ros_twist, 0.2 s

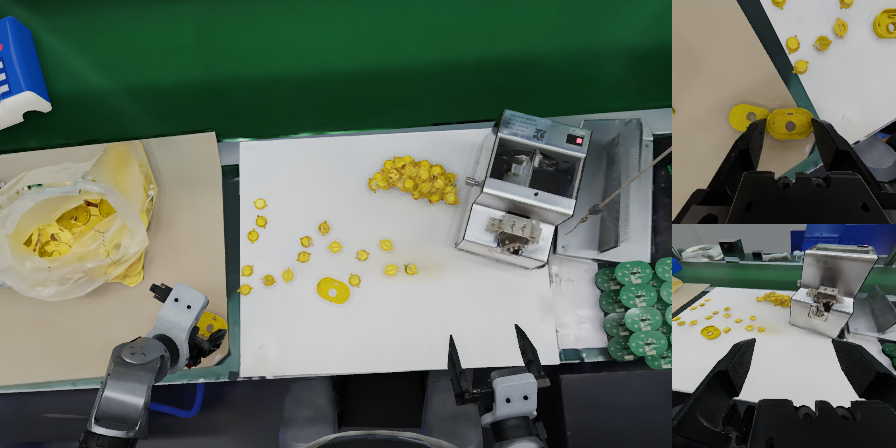R 156 -140 99, 93 16 -33, 16 -99 -1, 82. L 175 254 33, 33 -25 -91, -44 -89 9, 50. Camera 160 10 851, 20 6 -98, 1 -100 -6

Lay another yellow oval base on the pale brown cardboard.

right_twist: {linear: {x: 0.000, y: 0.000, z: 0.000}, angular: {x: 0.00, y: 0.00, z: 0.00}}
right_gripper: {position: 0.082}
left_twist: {linear: {x: -0.134, y: 0.124, z: -0.013}, angular: {x: 0.04, y: -0.01, z: 0.65}}
left_gripper: {position: 0.044}
